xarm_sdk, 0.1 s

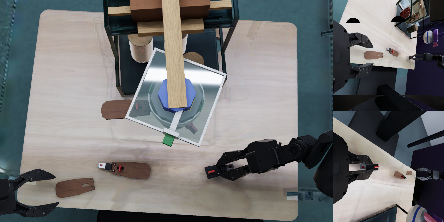R 248 -99 49, -21 62 -75, 95 33 0, 20. L 161 363 58, 18 -69 -70, -97 -24 0, 65. Camera 167 53 1206, 20 1 -98, 6 -100 0
right.set_servo_cartesian([248.5, -99.4, 48.6, 179.8, -41.1, 109.2])
right.set_gripper_position(157)
left.set_servo_cartesian([161.1, 362.8, 57.6, -179.7, -45.6, -76.0])
left.set_gripper_position(509)

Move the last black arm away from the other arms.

right.set_servo_cartesian([254.8, -107.4, 44.4, 179.8, -41.1, 109.7])
right.set_gripper_position(33)
left.set_servo_cartesian([161.2, 363.1, 57.5, -179.6, -45.6, -76.1])
left.set_gripper_position(508)
